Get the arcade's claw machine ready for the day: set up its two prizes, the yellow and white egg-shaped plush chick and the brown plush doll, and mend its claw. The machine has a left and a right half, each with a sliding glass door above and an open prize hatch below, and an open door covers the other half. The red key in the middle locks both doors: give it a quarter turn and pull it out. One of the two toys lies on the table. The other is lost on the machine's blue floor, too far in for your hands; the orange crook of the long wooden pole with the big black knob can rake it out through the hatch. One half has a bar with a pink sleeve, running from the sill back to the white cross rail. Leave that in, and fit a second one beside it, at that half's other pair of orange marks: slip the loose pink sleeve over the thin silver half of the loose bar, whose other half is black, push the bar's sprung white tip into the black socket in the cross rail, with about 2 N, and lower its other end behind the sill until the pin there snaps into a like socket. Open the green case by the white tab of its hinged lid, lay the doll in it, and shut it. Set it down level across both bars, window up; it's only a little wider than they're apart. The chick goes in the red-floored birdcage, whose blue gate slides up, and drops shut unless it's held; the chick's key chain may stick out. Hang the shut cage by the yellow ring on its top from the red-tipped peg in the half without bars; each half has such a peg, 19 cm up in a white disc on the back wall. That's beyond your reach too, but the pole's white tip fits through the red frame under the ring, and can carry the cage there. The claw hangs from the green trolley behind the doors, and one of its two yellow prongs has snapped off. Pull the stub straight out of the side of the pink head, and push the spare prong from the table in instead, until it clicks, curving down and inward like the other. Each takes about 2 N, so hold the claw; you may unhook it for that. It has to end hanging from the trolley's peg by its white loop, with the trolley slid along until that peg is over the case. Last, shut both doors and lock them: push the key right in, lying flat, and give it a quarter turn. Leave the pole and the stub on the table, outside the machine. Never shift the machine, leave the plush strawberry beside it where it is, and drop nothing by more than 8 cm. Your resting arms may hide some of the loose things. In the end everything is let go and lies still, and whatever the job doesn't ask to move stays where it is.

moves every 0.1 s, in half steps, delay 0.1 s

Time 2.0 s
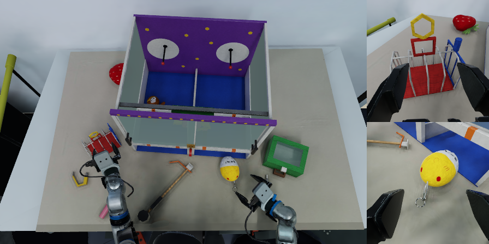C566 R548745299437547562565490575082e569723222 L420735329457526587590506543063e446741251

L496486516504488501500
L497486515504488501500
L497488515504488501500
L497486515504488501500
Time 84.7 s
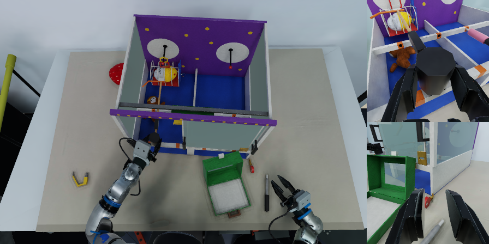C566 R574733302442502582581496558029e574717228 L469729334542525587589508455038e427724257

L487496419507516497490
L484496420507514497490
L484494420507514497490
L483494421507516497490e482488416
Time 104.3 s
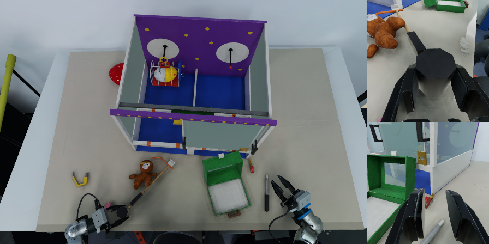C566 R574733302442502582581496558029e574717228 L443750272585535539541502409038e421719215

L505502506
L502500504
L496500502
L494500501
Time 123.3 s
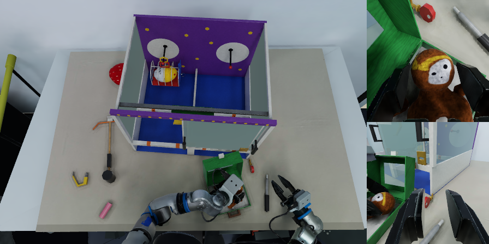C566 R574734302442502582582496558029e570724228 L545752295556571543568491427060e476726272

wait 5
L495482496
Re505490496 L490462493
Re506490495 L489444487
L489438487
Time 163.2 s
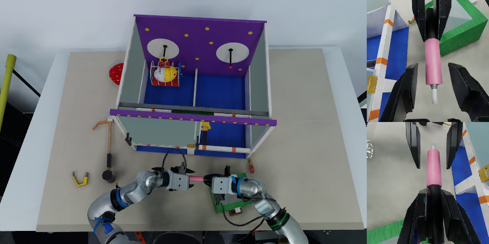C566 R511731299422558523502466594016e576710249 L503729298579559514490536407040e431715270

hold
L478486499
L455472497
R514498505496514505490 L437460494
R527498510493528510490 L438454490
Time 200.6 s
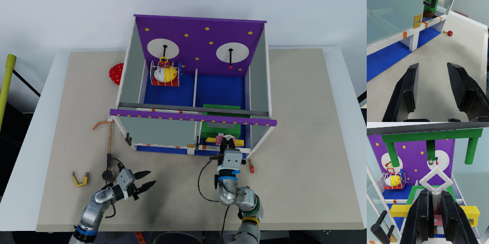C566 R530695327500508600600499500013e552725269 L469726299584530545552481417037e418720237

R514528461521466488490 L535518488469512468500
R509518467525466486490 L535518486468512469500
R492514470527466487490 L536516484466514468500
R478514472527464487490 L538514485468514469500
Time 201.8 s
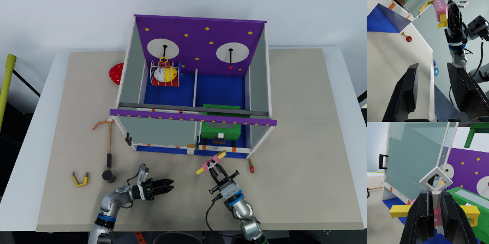C566 R514709310439481577578468554013e559735231 L486734294598496519509422438037e428732244

R462526478512474494490 L506496495498504496500
R466520478511478495490 L505496496
R466518478510478497490 L505496496
R464522479511476495490 L505496496
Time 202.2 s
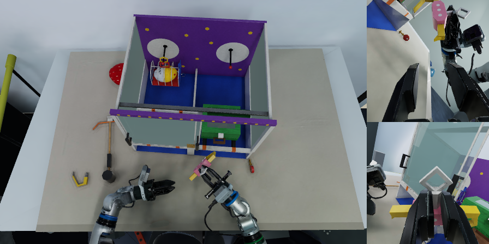C566 R507713306426478563566458563013e558736232 L487735293598494518506421440037e428732244

R476516485506484499490 L504494498
R481514486503488500490 L504496498
R481512486503488500490 L504498498
R481510486504488498490
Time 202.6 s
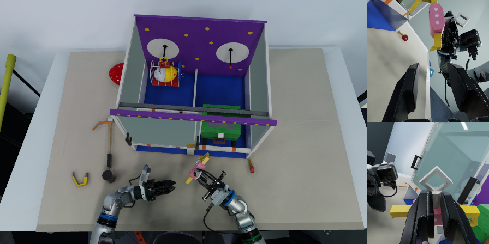C566 R503716303419478555558453566013e557737234 L487734293598494517505420440037e428733244

R482510487503488500490
R484510488503488500490
R484508488502488501490
R484508488503490502490
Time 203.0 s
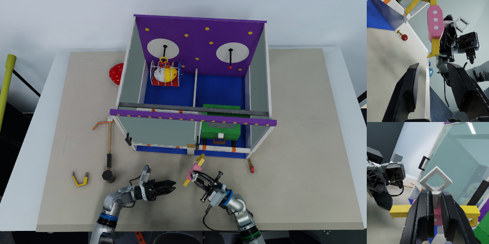C566 R500717302415478548552449568013e557737235 L487734293598493517505420440037e429733244

R489506492500494503490
R494504495
R496500495
R498500496
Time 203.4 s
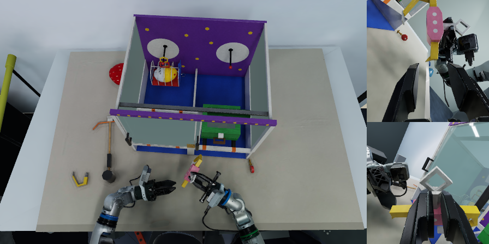C566 R498718301414478546550448569013e556737236 L487734293598493517505420440037e429733244

R498500496
hold
hold
hold
hold
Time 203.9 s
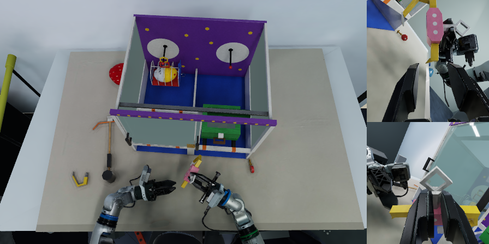C566 R498718300414478545550448570013e556737236 L487734293598493517505420440037e429733244

hold
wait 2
L514492501497500500500
L529486501496500502500
L536486498496502502494
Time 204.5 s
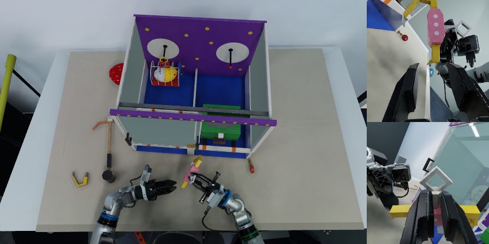C566 R498718300414477545550449570013e556737236 L489733293598494517506420440037e429733245

L533492499496502502494
L530498502
L530498502
L519500501
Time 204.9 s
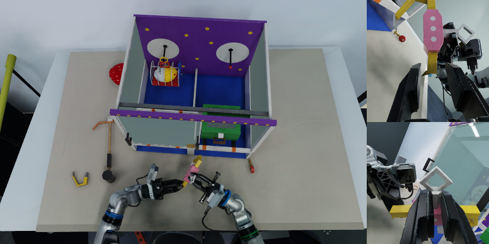C566 R498718300414477545550449570013e556737236 L495732294598495517506419441031e432734247

L508502499
L501502498500500500469
L501500498500500500470
L500500500500500500484
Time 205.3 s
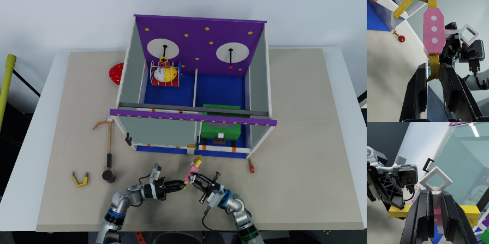C566 R498718300414477545550449570013e556737236 L496732294598495517506419441016e433735248

L500502500500500500487
L500502500500500500487
L500502500500500500487
hold
hold
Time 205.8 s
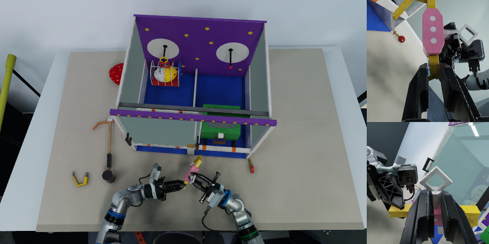C566 R498718300414477546551449570013e556737236 L496732294598495517506419441015e433735248

hold
L500500500
L500502500
hold
L498504496
L495504494
L493506490
L491508489
R502496504 L484512481
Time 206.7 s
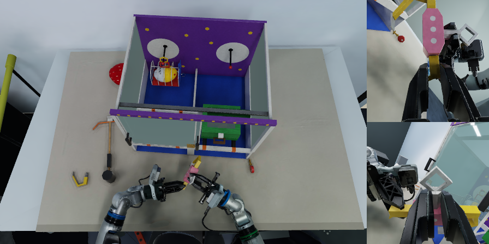C566 R497719300413478544549449571013e556737236 L496732293598494517505419441015e432735246

R505496506 L481516474
R509496509 L478520472
L479522475
R495508496 L471510496507494515490
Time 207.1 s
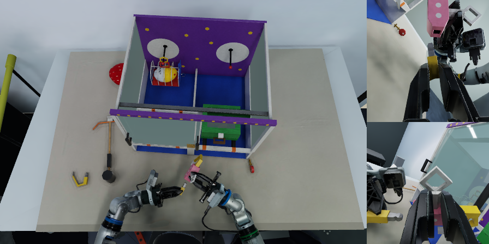C566 R498717301415476546552449568013e556737236 L493736288598495517506418443013e430735242

R495508496 L463512513511490530490
R497506498 L460512525512486541490
R497504498 L458514524512486541490
L458514524511484540490
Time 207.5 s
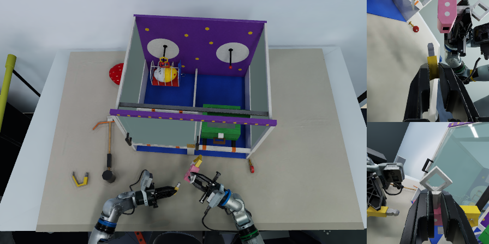C566 R498718300414477546551449569013e556737236 L487739290597512522523423440013e426731240

L457514526510484541490
L457514526511484543490
L457512526511486543490
L456512527511484543490
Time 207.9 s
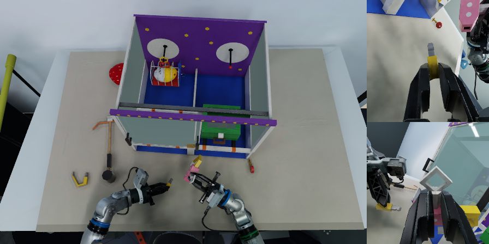C566 R498718300414477545550449570013e556737236 L480742294588534532547435440013e423727241

L454514526511484543490
L455512529511484543490
L453512531511484543490
L452512529510484544490
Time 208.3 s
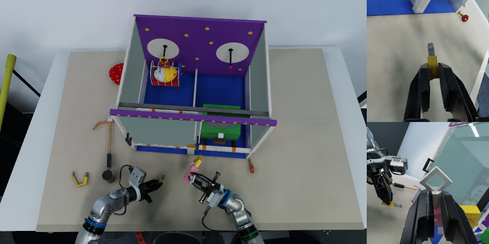C566 R498718300414477545550449570013e556737236 L473745298574553541566453442013e420723242

L453512528512484545490
L453512528513486544490
L454514526511486543490
L450516528510484544490
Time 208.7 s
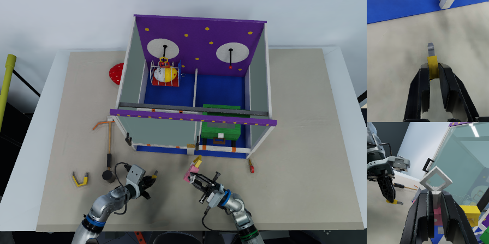C566 R498718300414477545550449570013e556737236 L466748302555567550580474446012e419721244

L449516527511484547490
L456524523509486539490
L462532519508490530490
L475534514506494519490
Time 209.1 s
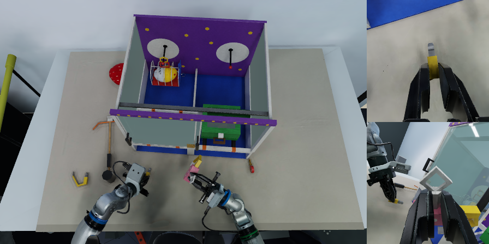C566 R498718300414477545550449570013e556737236 L459752305535576556587496451012e420720247

L483532513505496511490
L489520509504496505490
L489506509505496504490
L490498507505498504521
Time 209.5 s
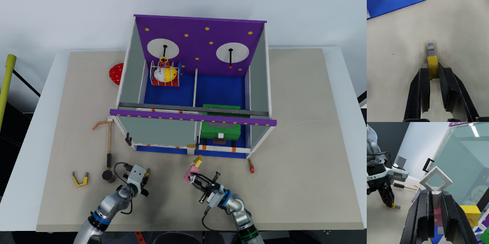C566 R498718300414477545550449570013e556737236 L458758306529577557588501453012e421722246

L490496507503498502521
L493496507503498502516
L491496509
L493494507
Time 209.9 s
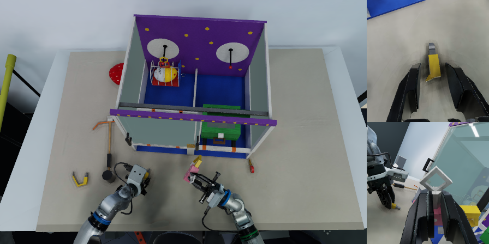C566 R498718300414477545550449570013e556737236 L458758306529577557588502453032e420722246

L494496505
L496496502
hold
hold
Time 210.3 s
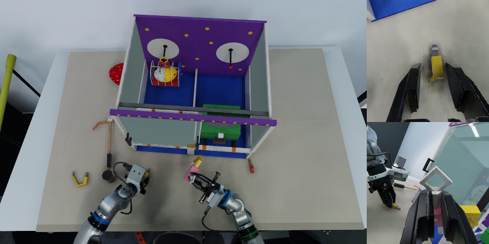C566 R498718300414477545550449570013e556737236 L457757307528576558589503454032e420722246

L493466485
L488432469
L466440458498496499505
L450468457500490497505
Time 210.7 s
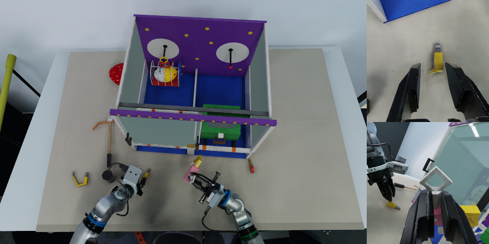C566 R498718300414477545550449570013e556737236 L454751304527577559589504455033e418719243

L435486463501486498500
L457480484507492497500
L451478489510490500500
L441484482507488500500
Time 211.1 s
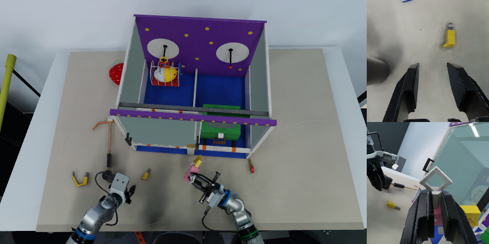C566 R498718300414477545550449570013e556737236 L444749297523577559592502461036e415715233

L425488474504484501500
L449486485506488502500
L444488492504486501500
L433492491503484500500
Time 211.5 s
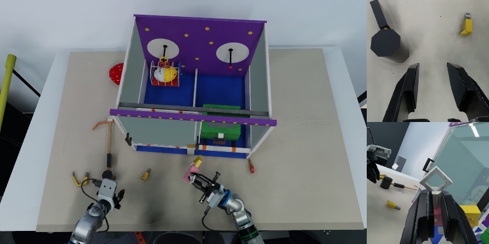C566 R498718300414477545550449570013e556737236 L434748292518576562595503468036e415713224

L414496485502480501500
L437496492502486501500
L437492502503486500500
L427496506502484501500
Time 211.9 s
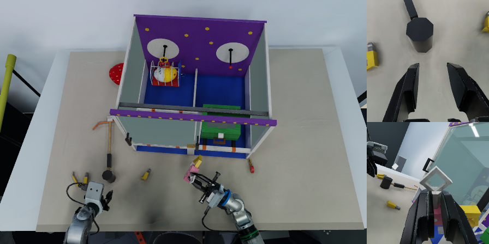C566 R498718300414477545550449570013e556737236 L424747291513576564597503476036e416711220

L417498507502480501500
L436500503499484502500
L446498503500486500500
L452498505499488502500
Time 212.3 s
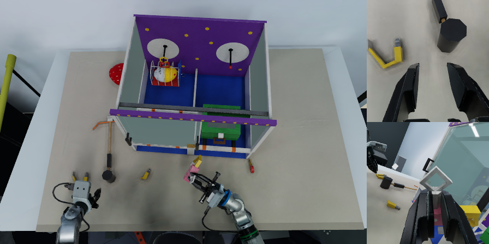C566 R498718300414477545550449570013e556737236 L412747292507575565599503485036e415710220

L452500505499488502500
L459500505499490502500
L466502503500492500500
L473502500498494499500
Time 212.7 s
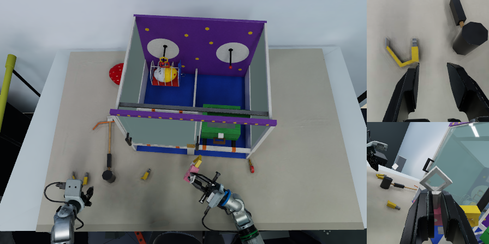C566 R498718300414477545550449570012e556737236 L405746293503575566600504491036e415709222

L476502500
L478502499499494502500
L480502500499494502500
L480502500
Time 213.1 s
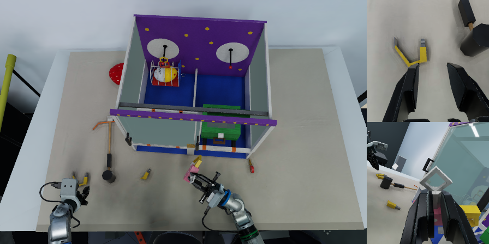C566 R498718300414477545550449570012e556737236 L402746294502575566600503493036e414708223

L484504498
L490502497
L494502498
L497502498
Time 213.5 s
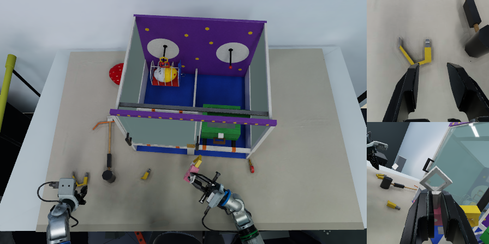C566 R498718300414477545550449570012e556737236 L400746294501576566600503495036e414708224

L497502498
L497502498
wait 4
L497516508501498498500
L496532516
L495544521501496498500
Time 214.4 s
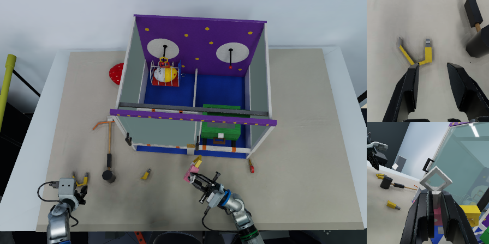C566 R498718300414477545550449570012e556737236 L400747295501575566600503495036e414708225

L494548518
L496544516498496499494
L497540515498498499494
L499534514
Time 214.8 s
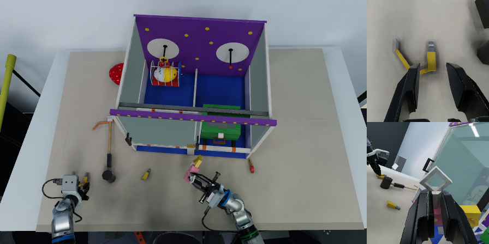C566 R498718300414477545550449570012e556737236 L399754299501575566600502497033e414712229

L499532514
L501520508498500499470
L500512503498500499470
L502508497497500498484
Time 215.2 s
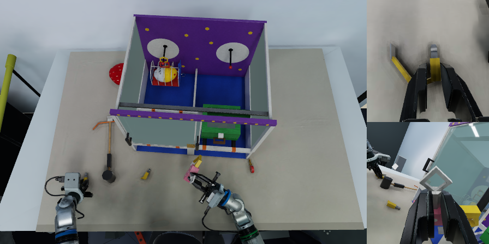C566 R498718300414477545550449570012e556737236 L399758302500574567600503497014e415714232

L502508494497498498490
L502510494497498498490
L504508495497500498490
L505508494
L504508495
L504508495
L504506495
L502506497
L502506497
L506480482
L506456467498500496490
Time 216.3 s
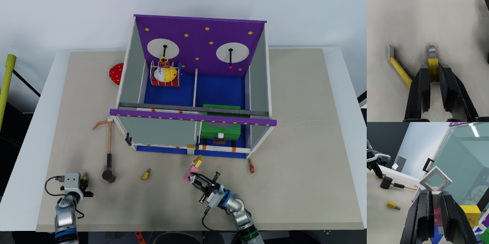C566 R498718300414477545550449570012e556737236 L399758301500575567600503497012e415714231

L532448462502508487490
L554446472509514477490
L557448492515516479490
L560460484512518477490
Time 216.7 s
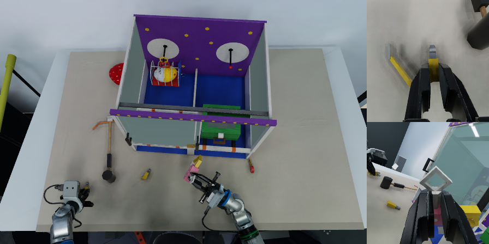C566 R498718300414477545550449570012e556737236 L404754292509577563600493494012e415710223

L567466479510520475490
L560472482511518478490
L563470484511518478490
L568472477510518475490
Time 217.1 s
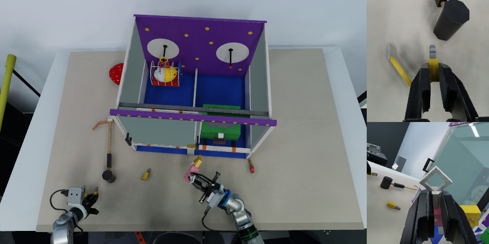C566 R498718300414477545550449570012e556737236 L414751286526573563597479485012e416710218

L561474477509518477490
L562474478510518475490
L566472476509520474490
L561476477509518477490
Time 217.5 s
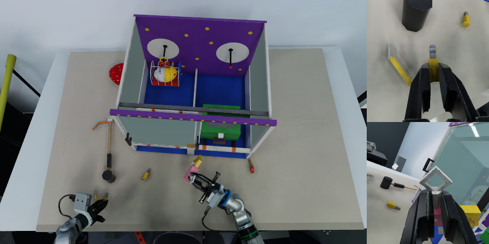C566 R498718300414477545550449570012e556737236 L425750281543567560590464476012e418710213

L566474481508518476490
L573476481508520471490
L563480484508518476490
L564482489506518475490
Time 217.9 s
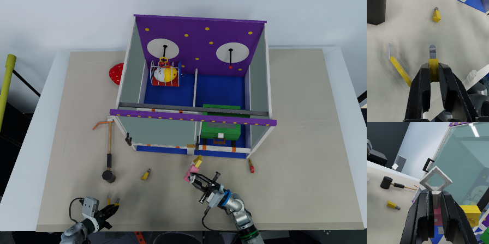C566 R498718300414477545550449570012e556737236 L436747276559558557581451466012e420711210

L575480492507520470490
L562482496506516475490e506520505
L566482501506516475490
L574482504504518471490
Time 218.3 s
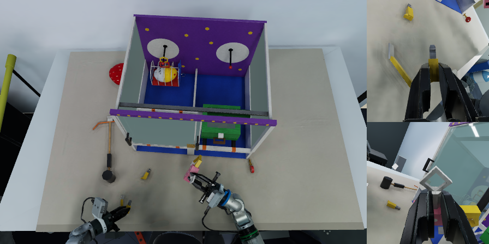C566 R498718300414477545550449570012e556737236 L446746275572547551569441458012e421713210

L562486503503516475490
L563486508503516475490
L571484514503518472490
L563484516503516475490
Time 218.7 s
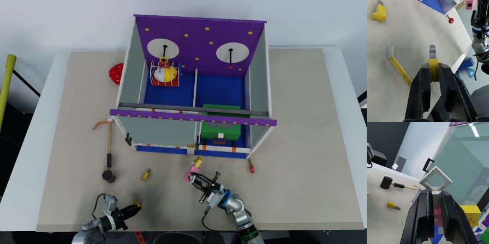C566 R498718300414477545550449570012e556737236 L457744276583535544555432451011e421718214

L565488512501518474490
L570488516501518471490
L560486516501514474490
L562488513500514473490
